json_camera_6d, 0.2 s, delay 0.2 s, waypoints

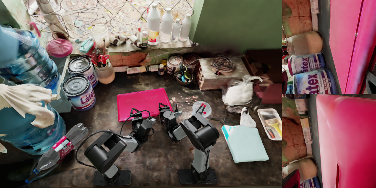R 133 98 1047, -21 -54 82, 9 82 56, 70. L -39 131 975, -24 -58 78, 9 79 61, 97. Camera 984, -3 -57 -82
{"right": {"position": [0.133, 0.098, 1.047], "rotation": [0.973, -0.192, 0.130, 0.088, 0.823, 0.562], "gripper": 0.070}, "left": {"position": [-0.039, 0.131, 0.975], "rotation": [0.966, -0.216, 0.142, 0.086, 0.788, 0.610], "gripper": 0.097}}

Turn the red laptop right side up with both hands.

{"right": {"position": [0.127, 0.094, 1.044], "rotation": [0.965, -0.228, 0.127, 0.123, 0.827, 0.548], "gripper": 0.064}, "left": {"position": [-0.039, 0.123, 0.970], "rotation": [0.966, -0.221, 0.130, 0.096, 0.782, 0.616], "gripper": 0.096}}
